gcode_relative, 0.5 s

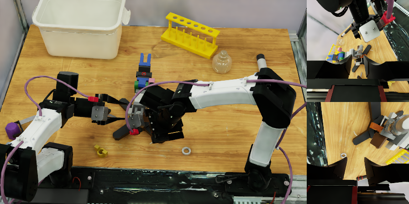R 149 -29 96, 26 25 -93, 90 28 33, 56. L 158 121 169, 7 -98 -20, -79 7 -60, 39. Camera -668 0 1199, 64 2 -77, 3 -100 0

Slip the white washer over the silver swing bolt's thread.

T1 G91 G1 X-10.6 Y-25.5 Z-16.8 A-7.9 B7.8 C-4.1 S56.4
T2 G91 G1 X-0.2 Y-0.4 Z1.3 A-0.2 B-0.5 C-0.3 S39.5
